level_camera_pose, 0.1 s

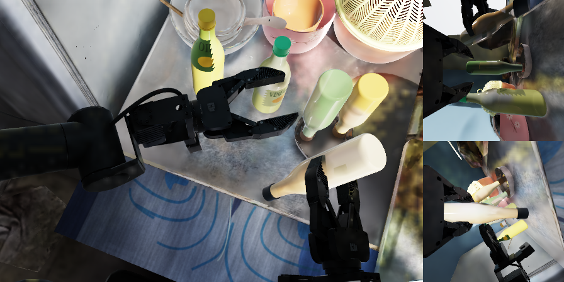R 190 664 198, 0 4 100, -84 -55 2, 48. L 133 650 314, 97 -1 22, -22 0 97, 73. Camera 850, 0 94 34, 100 0 0
R548666300500504600416445502048 L533662329597499522478500597073

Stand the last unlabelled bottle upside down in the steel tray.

R553664304503500600408461503004 L533662330597499523477500597073
